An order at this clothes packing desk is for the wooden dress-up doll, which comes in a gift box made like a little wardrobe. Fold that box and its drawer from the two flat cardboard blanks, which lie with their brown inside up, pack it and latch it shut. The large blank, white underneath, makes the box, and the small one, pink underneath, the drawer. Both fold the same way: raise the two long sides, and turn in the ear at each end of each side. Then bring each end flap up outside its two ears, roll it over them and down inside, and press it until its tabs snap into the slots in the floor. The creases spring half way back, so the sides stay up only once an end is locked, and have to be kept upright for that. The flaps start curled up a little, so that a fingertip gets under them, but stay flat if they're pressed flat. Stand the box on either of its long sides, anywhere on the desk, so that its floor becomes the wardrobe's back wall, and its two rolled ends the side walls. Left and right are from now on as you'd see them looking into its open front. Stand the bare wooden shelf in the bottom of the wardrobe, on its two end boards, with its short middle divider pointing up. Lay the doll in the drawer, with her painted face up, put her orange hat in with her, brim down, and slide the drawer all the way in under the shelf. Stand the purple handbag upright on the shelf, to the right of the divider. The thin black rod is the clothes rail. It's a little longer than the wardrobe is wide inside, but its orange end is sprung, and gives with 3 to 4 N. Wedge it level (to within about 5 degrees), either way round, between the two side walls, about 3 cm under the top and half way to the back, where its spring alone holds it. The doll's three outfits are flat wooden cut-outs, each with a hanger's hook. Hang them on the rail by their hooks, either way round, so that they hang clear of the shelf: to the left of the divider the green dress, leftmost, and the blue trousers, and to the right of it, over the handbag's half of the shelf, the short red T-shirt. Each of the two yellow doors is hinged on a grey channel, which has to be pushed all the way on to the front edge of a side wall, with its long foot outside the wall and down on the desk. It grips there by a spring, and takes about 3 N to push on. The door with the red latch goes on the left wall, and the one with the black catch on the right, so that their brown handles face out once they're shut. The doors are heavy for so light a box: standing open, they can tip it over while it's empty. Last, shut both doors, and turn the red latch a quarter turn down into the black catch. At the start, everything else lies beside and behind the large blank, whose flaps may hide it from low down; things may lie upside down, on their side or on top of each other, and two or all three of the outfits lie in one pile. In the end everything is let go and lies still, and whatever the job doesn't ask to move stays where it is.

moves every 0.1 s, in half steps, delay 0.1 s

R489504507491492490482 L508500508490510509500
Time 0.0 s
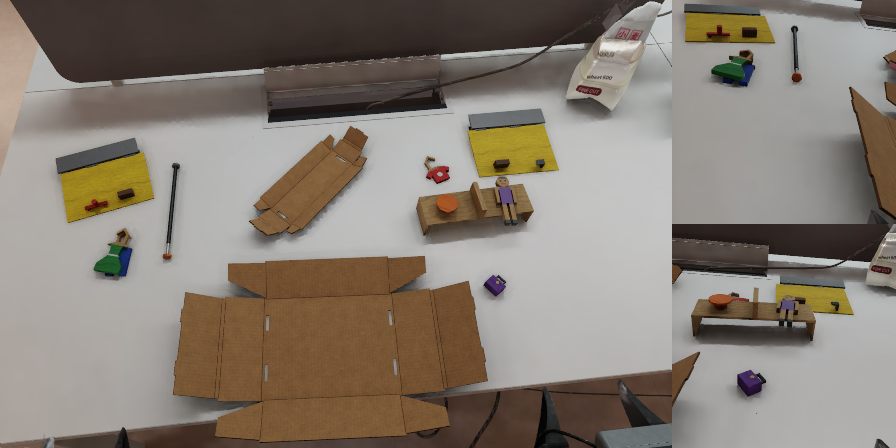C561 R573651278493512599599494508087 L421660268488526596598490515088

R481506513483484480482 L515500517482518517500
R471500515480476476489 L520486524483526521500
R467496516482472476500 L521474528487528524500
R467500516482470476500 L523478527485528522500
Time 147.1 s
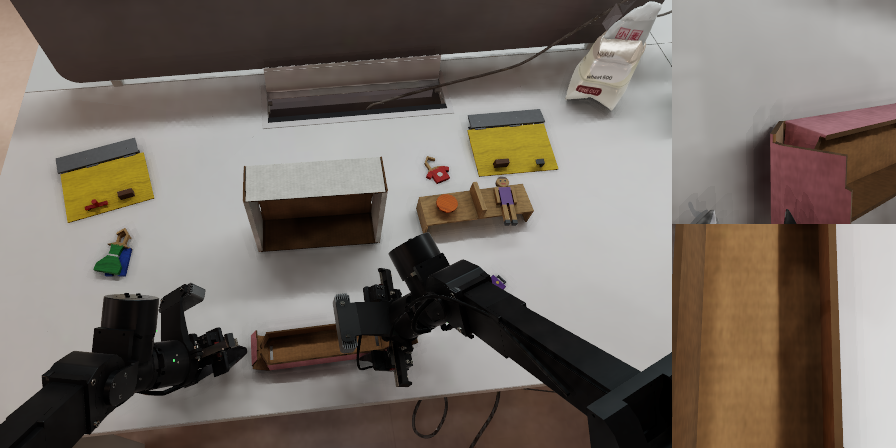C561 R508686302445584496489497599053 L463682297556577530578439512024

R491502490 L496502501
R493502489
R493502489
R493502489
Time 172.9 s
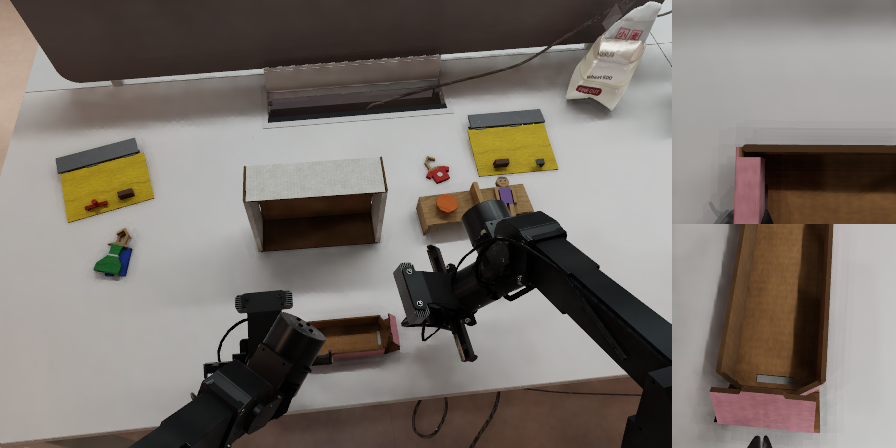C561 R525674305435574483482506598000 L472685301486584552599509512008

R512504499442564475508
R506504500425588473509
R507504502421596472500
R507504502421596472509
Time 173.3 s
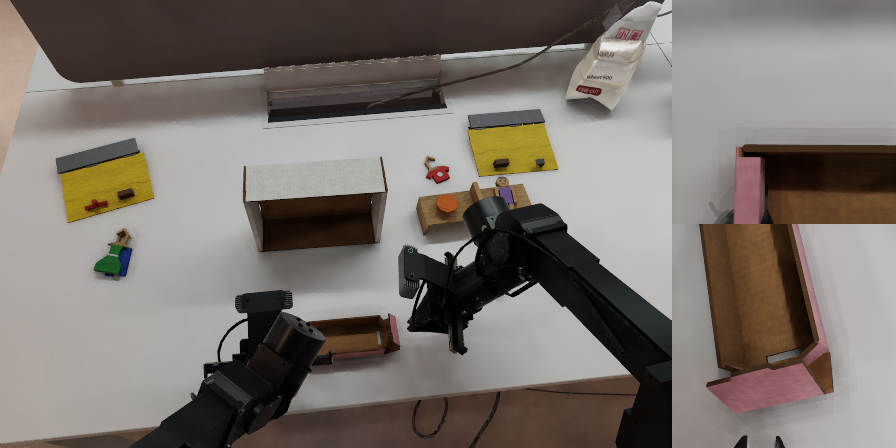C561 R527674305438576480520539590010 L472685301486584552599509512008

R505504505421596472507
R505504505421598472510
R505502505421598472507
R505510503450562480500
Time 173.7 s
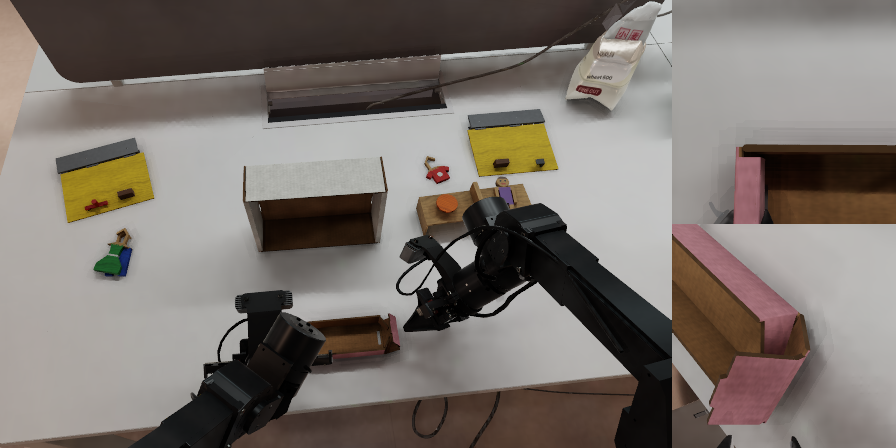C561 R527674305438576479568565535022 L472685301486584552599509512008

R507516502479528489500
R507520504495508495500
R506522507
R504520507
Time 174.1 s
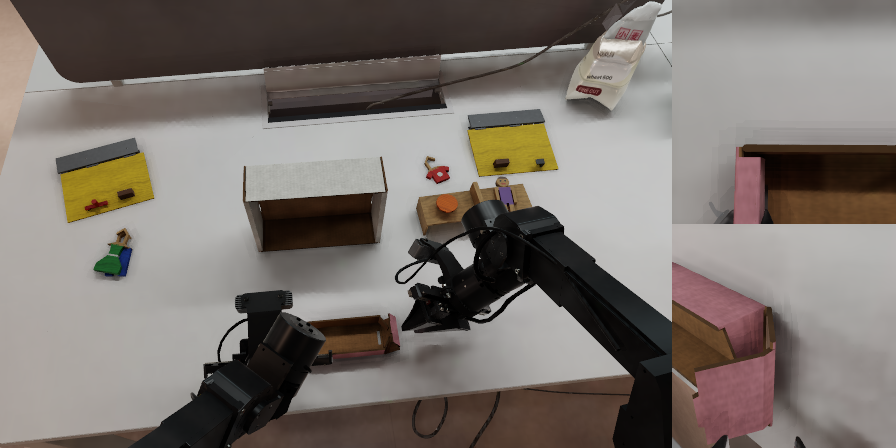C561 R527676305438576478576565510024 L472685301486584552599509512008

R503518505
R503512505
R505506503
R505504503
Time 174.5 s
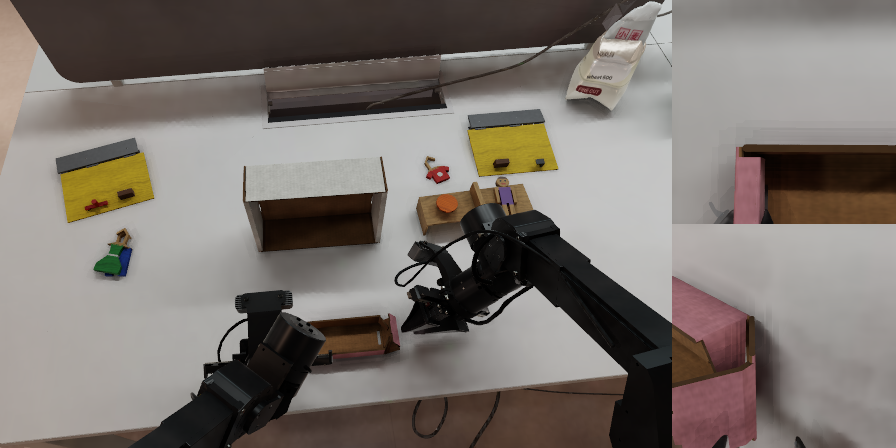C561 R527679305438576478576565510024 L472685301486584552599509512008

R503502503
R503502505
R503502505
R503502503
R505502503
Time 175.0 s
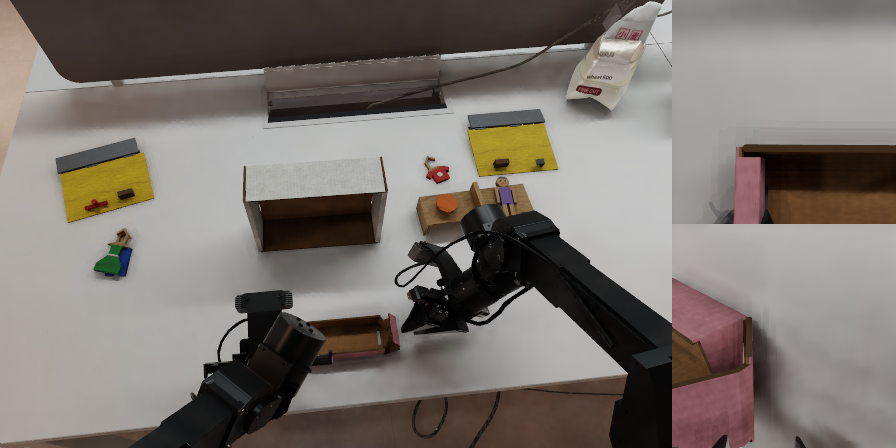C561 R527679305439576478576564510024 L472685301486584552599509512008

hold
hold
hold
hold
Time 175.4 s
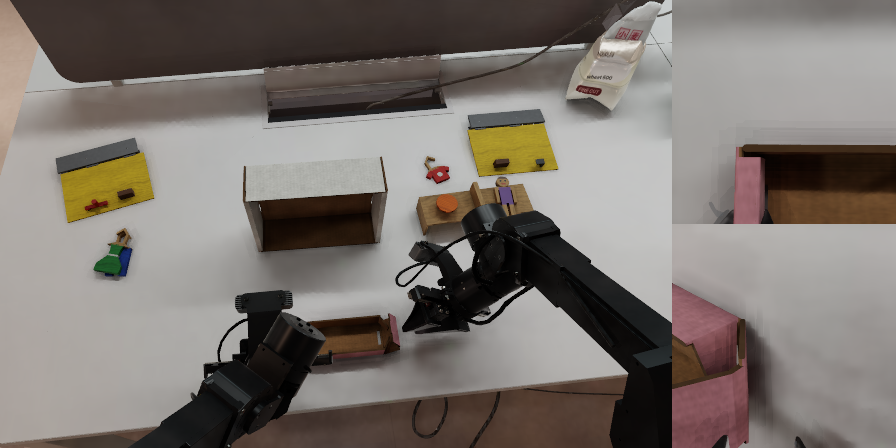C561 R528679305439576479577564510024 L472685301486584552599509512008

hold
R488502501501500498500
R475504500501500496500
R465504498
R465504498
R475504500
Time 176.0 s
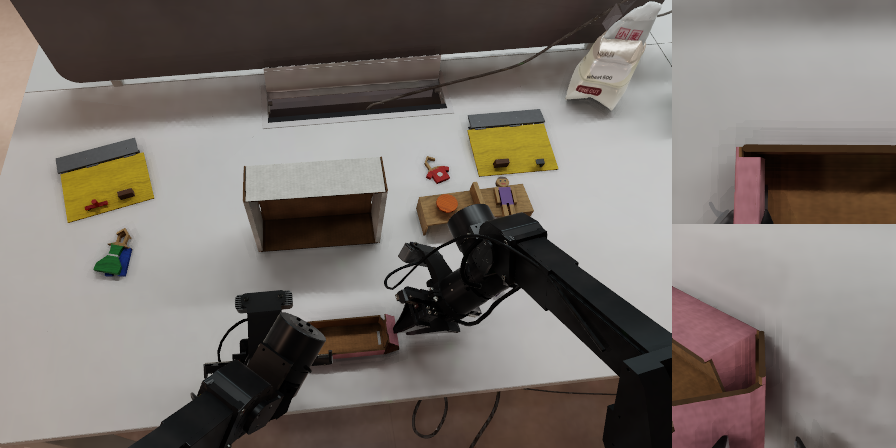C561 R523679305441578479578562511024 L472685301486584552599509512008

R482502500
R487502499
R490502500
R487498499499500504500
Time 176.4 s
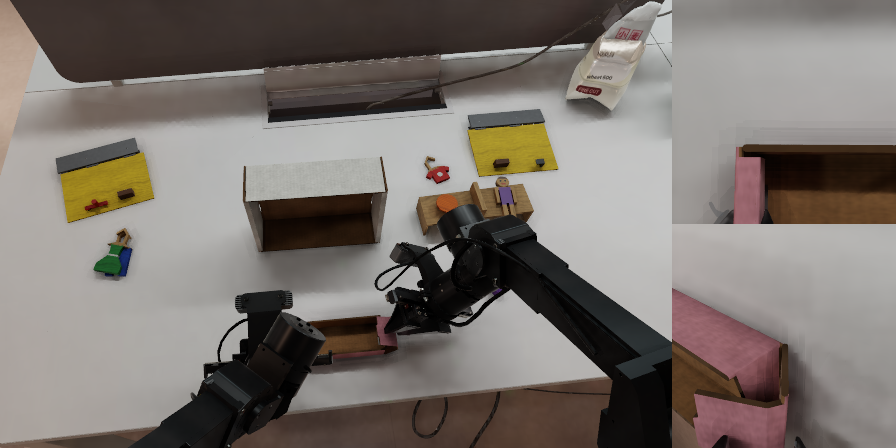C561 R521679305441578479578562510024 L472685301486584552599509512008

R483494498498498509500
R475492498498498515500
R468490496497498519500
R468490496498498517500
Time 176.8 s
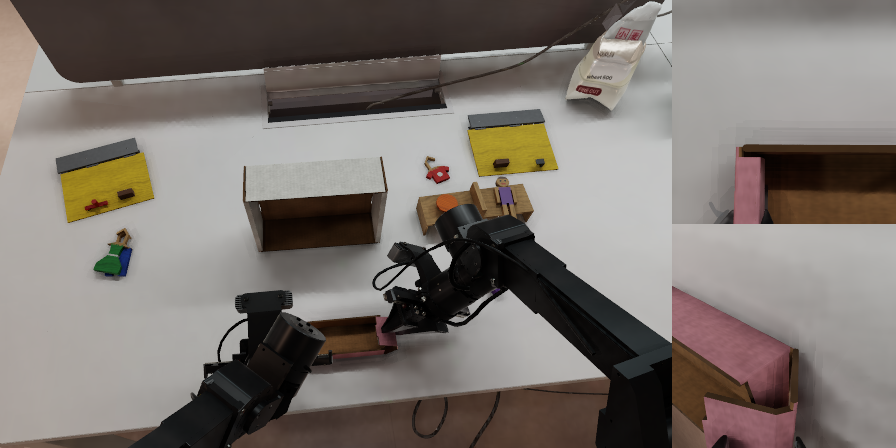C561 R519679305439576479576564510024 L472685301486584552599509512008

R476492496499498513500
R483494496498498509500
R486498495500500498500
R486500495501500485500
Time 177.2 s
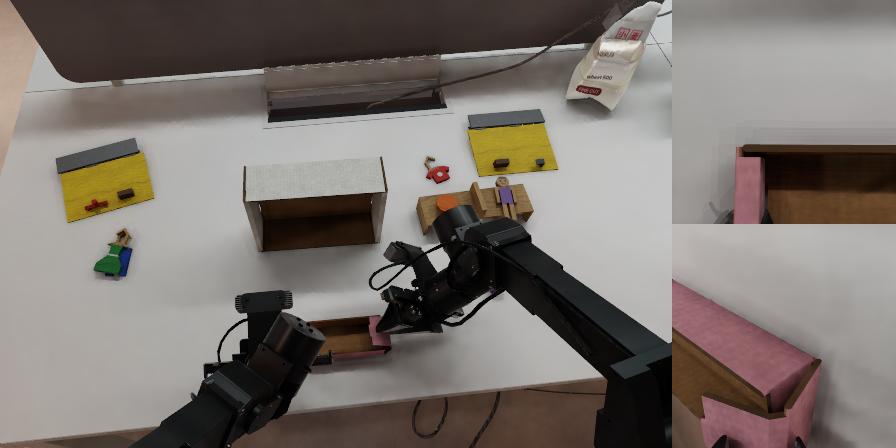C561 R517679305436574479574566510025 L472685301486584552599509512008

R489504497502500477500
R493504498501500473500
R495504497501500473494
R495506497501500473494
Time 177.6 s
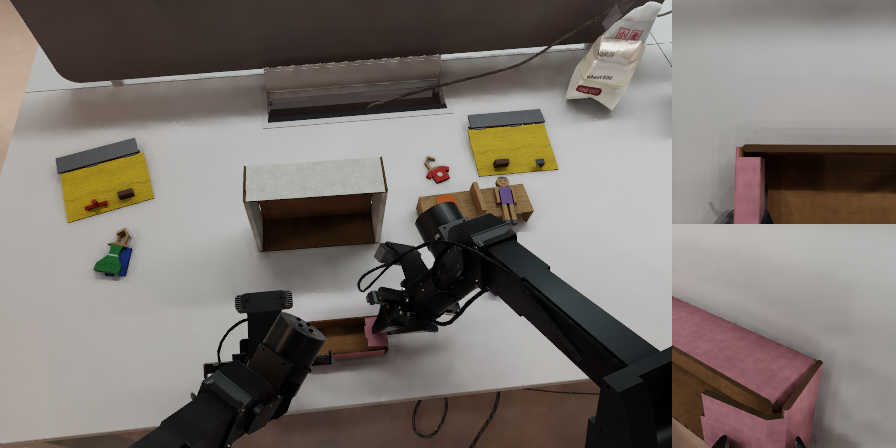C561 R516679305448583481583554511024 L472685301486584552599509512008

R497508497501500471495
R497508497501502469500
R500510498502502467500
R500512498502502465500
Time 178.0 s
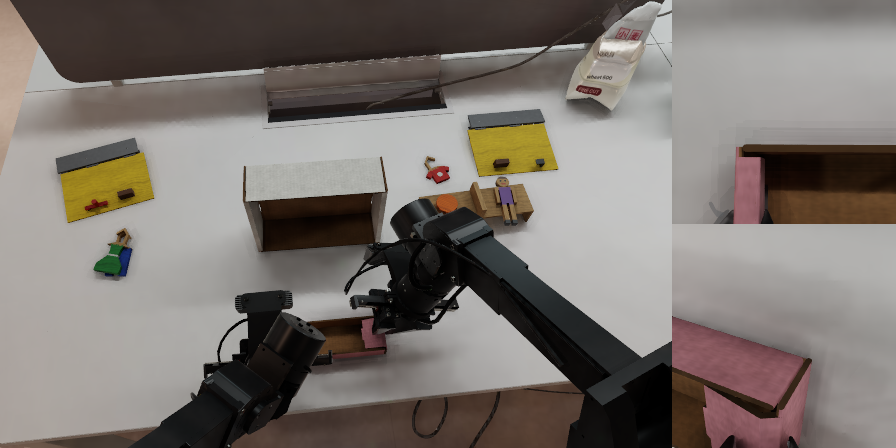C561 R516679305465592482592537513019 L472685301486584552599509512008

R501512498502502467500
R503514497502502468500
R506514499502502468500
R506514499502502467500
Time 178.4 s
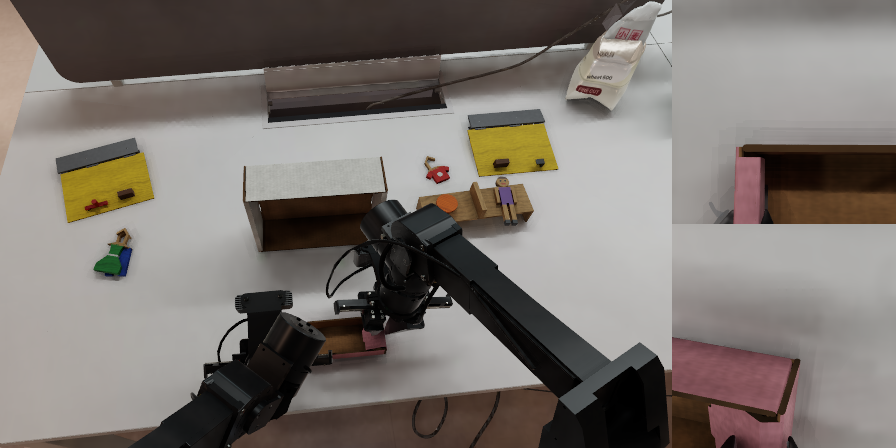C561 R515680305484598485597518514018 L472685301486584552599509512008

R510514498501502471495
R512514497501502473495
R510512498500502484500
R506510499500500492500
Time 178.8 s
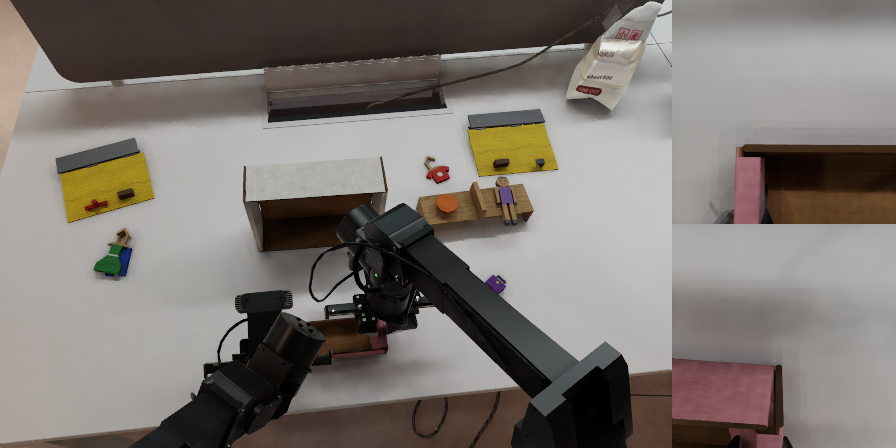C561 R516682305500599487599502513014 L472685301486584552599509512008

R506506499
R504506499
R506506499497500497486
R508506498497500497486
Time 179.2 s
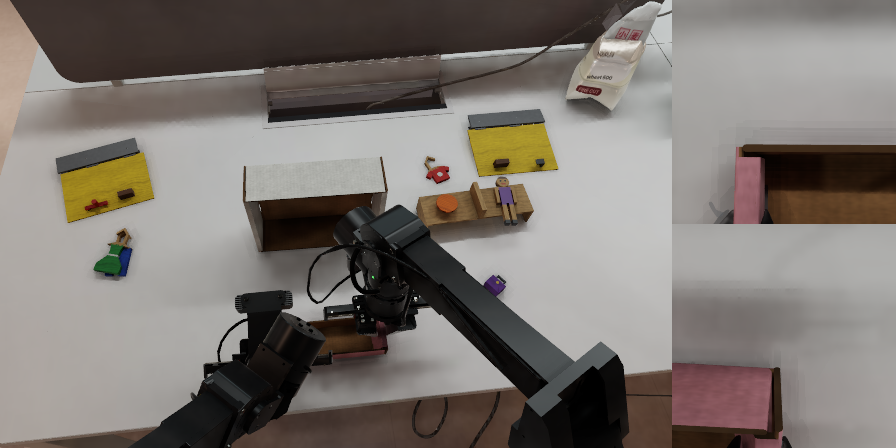C561 R516682305502599487599500513011 L472685301486584552599509512008

R504504499500500498493
R502504500500500498492
R504504499500500498493
R503504497
R504504499
R503504497
R501504498
R501504498
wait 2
